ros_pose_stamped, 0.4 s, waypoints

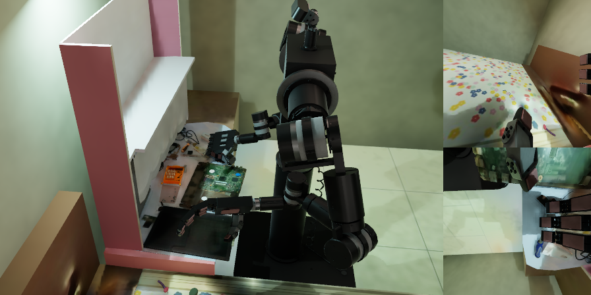R 347 -266 33, 34 33 -88, 41 -89 -17, 61, tips -26 90 164, -9 148 174, -28 176 156, -25 196 128. L 274 492 222, 54 2 -84, -54 -76 -36, 122, tips -34 -91 164, 70 -223 214, 66 -250 188, 62 -267 155. Camera 117 1550 1361, 12 -82 -56, -99 -14 0
right_pose: {position: {x: 0.3467, y: -0.2655, z: 0.0332}, orientation: {x: -0.951, y: -0.188, z: -0.205, w: 0.133}}
right_gripper: {position: 0.0612}
right_thumb: {thumb_x: -0.0261, thumb_y: 0.0902, thumb_z: 0.1635}
right_index: {index_x: -0.0093, index_y: 0.1480, index_z: 0.1736}
right_middle: {middle_x: -0.0279, middle_y: 0.1762, middle_z: 0.1556}
right_ring: {ring_x: -0.0248, ring_y: 0.1959, ring_z: 0.1284}
left_pose: {position: {x: 0.2741, y: 0.4924, z: 0.2224}, orientation: {x: -0.902, y: 0.329, z: -0.260, w: 0.105}}
left_gripper: {position: 0.1220}
left_thumb: {thumb_x: -0.0343, thumb_y: -0.0910, thumb_z: 0.1640}
left_index: {index_x: 0.0698, index_y: -0.2234, index_z: 0.2143}
left_middle: {middle_x: 0.0657, middle_y: -0.2500, middle_z: 0.1885}
left_ring: {ring_x: 0.0624, ring_y: -0.2674, ring_z: 0.1552}

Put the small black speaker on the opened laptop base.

right_pose: {position: {x: 0.3434, y: -0.2630, z: 0.0331}, orientation: {x: -0.958, y: -0.151, z: -0.210, w: 0.125}}
right_gripper: {position: 0.0610}
right_thumb: {thumb_x: -0.0262, thumb_y: 0.0902, thumb_z: 0.1636}
right_index: {index_x: -0.0095, index_y: 0.1481, index_z: 0.1738}
right_middle: {middle_x: -0.0278, middle_y: 0.1763, middle_z: 0.1557}
left_thumb: {thumb_x: -0.0342, thumb_y: -0.0910, thumb_z: 0.1640}
left_index: {index_x: 0.0697, index_y: -0.2233, index_z: 0.2143}
left_middle: {middle_x: 0.0652, middle_y: -0.2499, middle_z: 0.1885}
left_ring: {ring_x: 0.0619, ring_y: -0.2672, ring_z: 0.1552}
